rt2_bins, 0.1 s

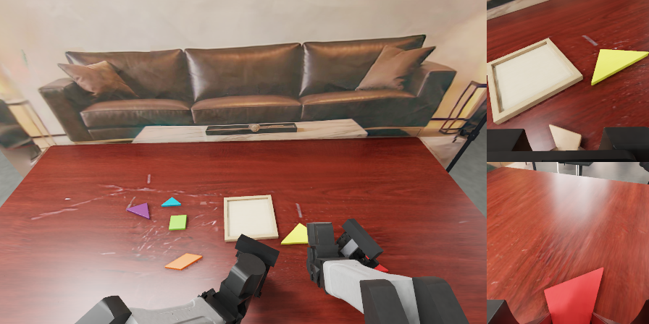R 407 -318 14, 39 -79 -46, -90 -43 -2, 46. L 391 -48 16, 81 -30 -50, -41 -90 -12, 22. Camera 72 -33 702, 73 1 -68, 1 -100 -1

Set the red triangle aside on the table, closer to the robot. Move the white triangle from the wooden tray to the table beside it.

0 128 128 128 128 128 128 11 128 128 128 128 128 128 94
